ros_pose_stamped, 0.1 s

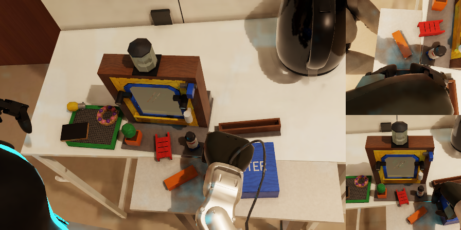R 245 -84 49, -11 49 -87, 98 19 -2, 24, tips -30 69 126, -27 101 122, -56 44 54. L 213 270 169, -14 -32 -94, 92 -39 -1, 32, tips 7 67 131, 4 106 135, 43 41 59. Camera 22 -196 708, 44 27 -86, 21 -96 -20
right_pose: {position: {x: 0.2452, y: -0.0841, z: 0.0494}, orientation: {x: -0.618, y: -0.742, z: -0.157, w: 0.206}}
right_gripper: {position: 0.0243}
right_thumb: {thumb_x: -0.0299, thumb_y: 0.0689, thumb_z: 0.1260}
right_index: {index_x: -0.0270, index_y: 0.1008, index_z: 0.1221}
right_middle: {middle_x: -0.0560, middle_y: 0.0444, middle_z: 0.0538}
left_pose: {position: {x: 0.2125, y: 0.2702, z: 0.1695}, orientation: {x: 0.820, y: 0.543, z: -0.150, w: 0.095}}
left_gripper: {position: 0.0320}
left_thumb: {thumb_x: 0.0071, thumb_y: 0.0669, thumb_z: 0.1308}
left_index: {index_x: 0.0044, index_y: 0.1060, index_z: 0.1348}
left_middle: {middle_x: 0.0430, middle_y: 0.0410, middle_z: 0.0587}

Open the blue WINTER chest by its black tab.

right_pose: {position: {x: 0.2463, y: -0.0880, z: 0.0766}, orientation: {x: -0.622, y: -0.746, z: -0.146, w: 0.189}}
right_gripper: {position: 0.0150}
right_thumb: {thumb_x: -0.0299, thumb_y: 0.0689, thumb_z: 0.1259}
left_pose: {position: {x: 0.2125, y: 0.2703, z: 0.1695}, orientation: {x: 0.820, y: 0.544, z: -0.150, w: 0.096}}
left_gripper: {position: 0.0286}
left_index: {index_x: 0.0046, index_y: 0.1068, index_z: 0.1350}
